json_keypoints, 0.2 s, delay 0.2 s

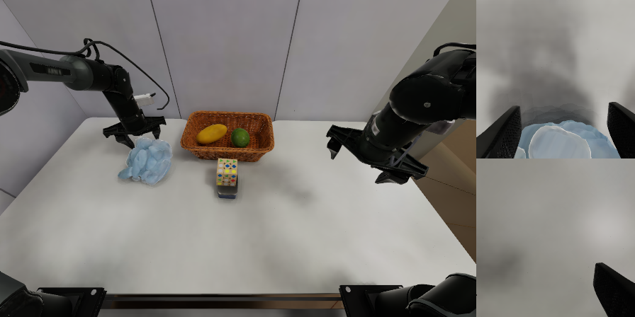R 250 -283 177, 26 -22 -94, -66 -75 0, 91. L 434 277 64, 12 5 -99, 37 -93 0, 71. Camera 0 -10 483, 66 -3 -75, -1 -100 2
{"right": {"points": [219.3, -256.2, 289.4, 286.7, -240.9, 176.8, 213.9, -324.3, 176.3]}, "left": {"points": [419.1, 270.8, 182.7, 450.9, 234.9, 63.7, 416.8, 319.2, 63.9]}}

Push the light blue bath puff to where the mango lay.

{"right": {"points": [219.4, -256.1, 289.3, 287.0, -240.6, 176.7, 213.6, -324.5, 176.2]}, "left": {"points": [338.1, 234.6, 184.0, 370.5, 198.8, 65.2, 337.2, 282.6, 65.1]}}
